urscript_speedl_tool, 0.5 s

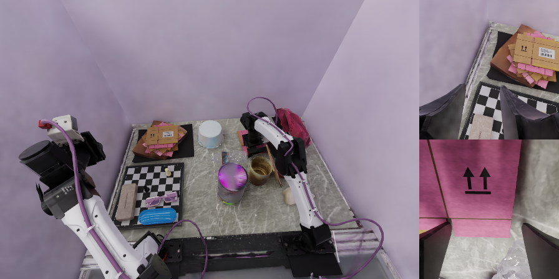R 198 808 567, 20 98 5, 15 2 -99, 80. L -403 440 332, -32 26 91, 94 0 33, 40. Camera 826, -2 78 63, 100 3 0

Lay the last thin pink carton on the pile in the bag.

speedl(in_tool([0.000, 0.004, 0.003, -0.02, 0.01, -0.01]), a=5) # right
rq_move(21) # right
speedl(in_tool([0.000, 0.000, 0.000, 0.00, 0.00, 0.00]), a=5) # left
rq_move(139) # left
